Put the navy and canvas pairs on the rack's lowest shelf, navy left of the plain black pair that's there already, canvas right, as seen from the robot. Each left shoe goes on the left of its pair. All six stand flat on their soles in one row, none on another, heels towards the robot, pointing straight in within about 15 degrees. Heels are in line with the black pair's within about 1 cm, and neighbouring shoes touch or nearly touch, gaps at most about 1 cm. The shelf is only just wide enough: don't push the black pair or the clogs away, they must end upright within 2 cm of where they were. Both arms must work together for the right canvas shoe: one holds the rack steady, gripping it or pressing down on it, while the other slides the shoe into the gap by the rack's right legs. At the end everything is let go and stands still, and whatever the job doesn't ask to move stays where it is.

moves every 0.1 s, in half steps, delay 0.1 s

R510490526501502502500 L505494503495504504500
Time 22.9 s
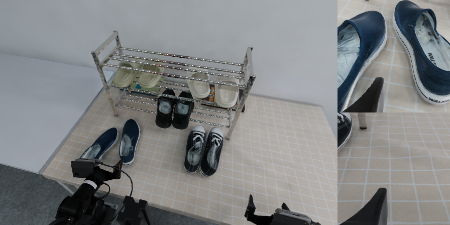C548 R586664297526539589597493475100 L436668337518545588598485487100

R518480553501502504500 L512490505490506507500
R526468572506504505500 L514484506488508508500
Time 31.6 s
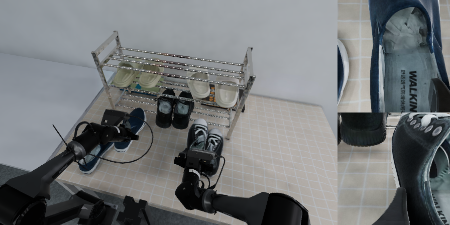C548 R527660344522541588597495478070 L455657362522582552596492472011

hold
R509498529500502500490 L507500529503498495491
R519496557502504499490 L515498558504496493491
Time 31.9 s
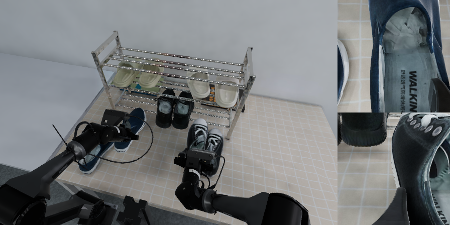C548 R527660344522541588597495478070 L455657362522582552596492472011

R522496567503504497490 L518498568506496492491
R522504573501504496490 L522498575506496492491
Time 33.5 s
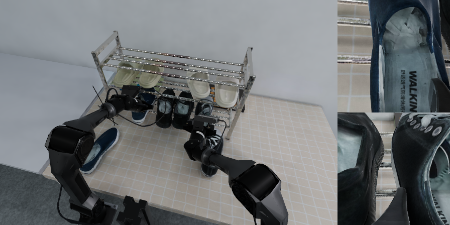C548 R539660385528538588596493473070 L467658405526577558596487475011

R500510529 L507510517
R497508520 L505508509
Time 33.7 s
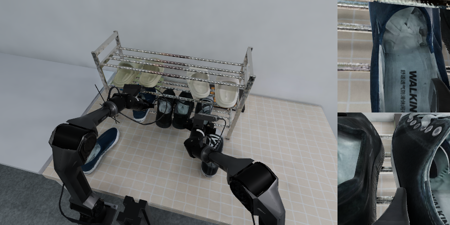C548 R540660388528538588596494472070 L468659407526577558596487475011

R496510516 L504510505
R494512516 L504512505
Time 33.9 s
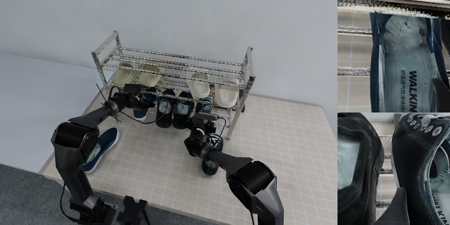C548 R540661389528538588596493472070 L469660408526577558596486475011

R495516518 L504512507
R495516518 L505512509
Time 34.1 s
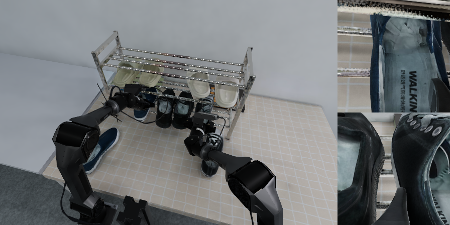C548 R540662390528538588596493472070 L469660409526578557596486475011

R496514516 L504510507
R495508512 L503506503
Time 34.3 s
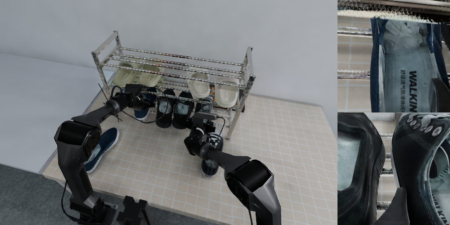C548 R540663391528538588596493472070 L469661410526578557596486475011

R494504508
R495502506
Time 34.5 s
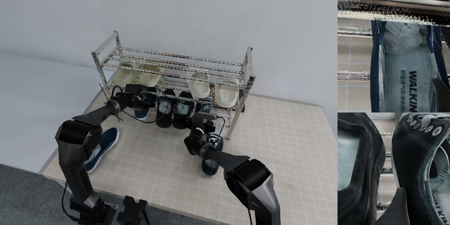C548 R540663392528538588596493473070 L469662410526578557596486476011

R495502506
R495504504
